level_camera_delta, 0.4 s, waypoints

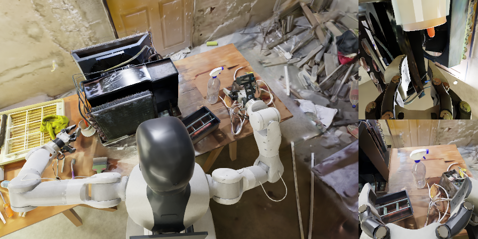R 264 817 646, -31 25 92, 95 0 32, 126. L -590 1085 554, 50 23 84, -84 -14 53, 30. Camera 1226, -1 87 49, 100 1 0

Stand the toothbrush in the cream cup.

L502496477497538546506
